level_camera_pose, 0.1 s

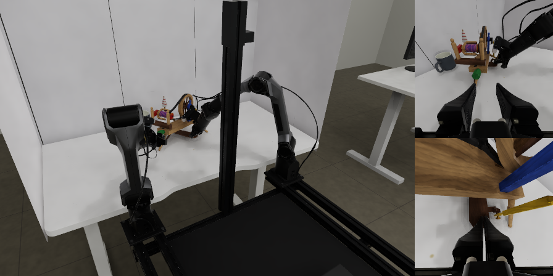R -58 670 1210, -31 78 54, 54 -31 78, 0. L -201 579 1010, 31 38 87, 94 1 -34, 41. Camera 705, 0 50 87, 100 0 0
R486668553469578554554469578000 L450645502531538587594501466041

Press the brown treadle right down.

R487659549467577554554468578000 L449644500532537587594500466042
